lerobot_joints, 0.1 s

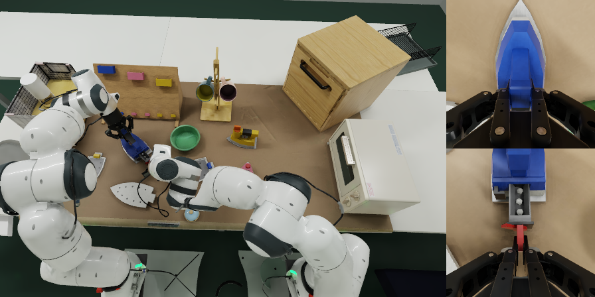R joints 59 37 -3 -97 -26 168 36, 423 299 33, 41 41 -82, 72 -70 1, 8. L joints -5 17 12 -108 -16 108 -30, 544 428 69, -23 -24 -94, 73 -68 0, 25. Camera -28 -24 1046, 48 1 -88, 3 -100 1
{"right_j1.pos": 58.6, "right_j2.pos": 37.2, "right_j3.pos": -2.7, "right_j4.pos": -97.4, "right_j5.pos": -25.8, "right_j6.pos": 167.6, "right_j7.pos": 36.2, "right_grip.pos": 10, "left_j1.pos": -5.0, "left_j2.pos": 16.7, "left_j3.pos": 11.9, "left_j4.pos": -108.0, "left_j5.pos": -15.8, "left_j6.pos": 107.7, "left_j7.pos": -29.6, "left_grip.pos": 28}

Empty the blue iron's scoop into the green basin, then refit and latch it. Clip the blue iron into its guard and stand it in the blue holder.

{"right_j1.pos": 60.2, "right_j2.pos": 34.5, "right_j3.pos": -4.6, "right_j4.pos": -102.5, "right_j5.pos": -27.3, "right_j6.pos": 171.1, "right_j7.pos": 38.3, "right_grip.pos": 0, "left_j1.pos": -5.0, "left_j2.pos": 16.8, "left_j3.pos": 11.8, "left_j4.pos": -109.0, "left_j5.pos": -15.8, "left_j6.pos": 108.2, "left_j7.pos": -29.4, "left_grip.pos": 0}
